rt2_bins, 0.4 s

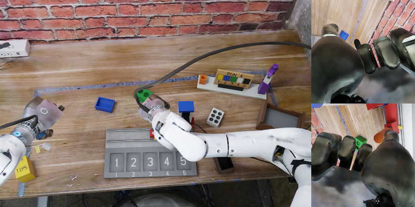R 523 -11 161, 16 -25 -96, -90 -42 -4, 48, tips -4 -132 248, -2 -190 249, 12 -136 156, 36 -137 149, 50 -146 133. L 483 324 270, 33 26 -91, 92 -32 24, 48, tips -45 142 231, -43 201 228, -16 150 130, 6 152 125, 21 164 111. Camera 27 31 1134, 50 -4 -87, -8 -100 0

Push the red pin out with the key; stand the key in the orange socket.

0 129 126 115 128 128 128 122 128 128 128 128 128 128 128 128 128 128 128 128 128 128 128 128 128 128 128 128 128 121 128 128 128 128 128 128 128 128 128 128 128 128 128 128 128
